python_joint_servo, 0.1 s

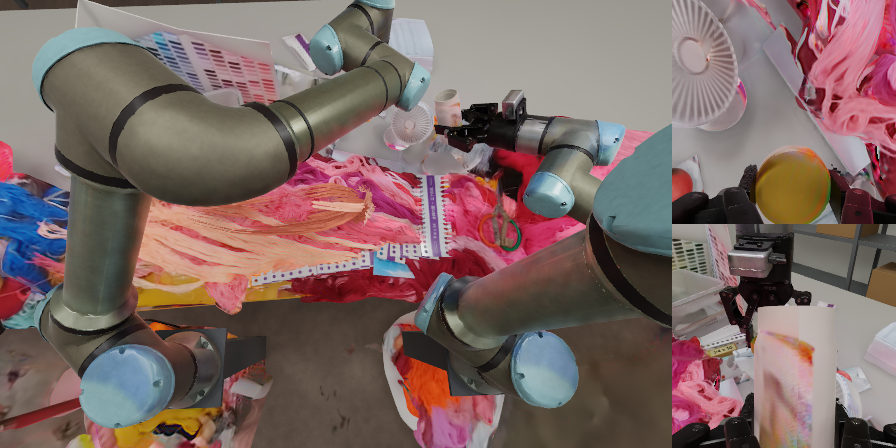R joints 52 -82 137 -149 -31 95, 531 -279 247, 56 66 -50, 76 -64 0, 51. L joints 48 -45 67 -112 -95 -84, 636 -101 158, -6 -5 -100, -67 75 1, 54. Camera 76 17 856, 32 -4 -95, -3 -100 3
right.servo_j([0.916, -1.438, 2.390, -2.592, -0.533, 1.662])
right.gripper.move(0.051)
left.servo_j([0.832, -0.782, 1.176, -1.961, -1.653, -1.459])
left.gripper.move(0.054)

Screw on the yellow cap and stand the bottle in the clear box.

right.servo_j([0.980, -1.378, 2.408, -2.775, -0.540, 1.785])
right.gripper.move(0.011)
left.servo_j([0.897, -0.846, 1.124, -1.837, -1.854, -1.489])
left.gripper.move(0.013)
